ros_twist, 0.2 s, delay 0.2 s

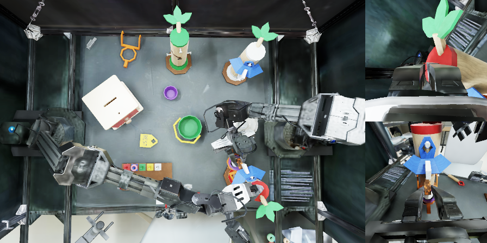R -106 -234 118, -89 -32 -33, -34 94 0, 17. L -169 -255 244, 3 -94 -34, -48 28 -83, 0. Camera 2 -3 852, 6 -3 -100, 0 -100 3

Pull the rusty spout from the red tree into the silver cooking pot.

right_twist: {linear: {x: 0.023, y: 0.006, z: 0.000}, angular: {x: 0.00, y: 0.00, z: 0.00}}
right_gripper: {position: 0.000}
left_twist: {linear: {x: 0.000, y: 0.000, z: 0.000}, angular: {x: 0.00, y: 0.00, z: 0.00}}
left_gripper: {position: 0.000}
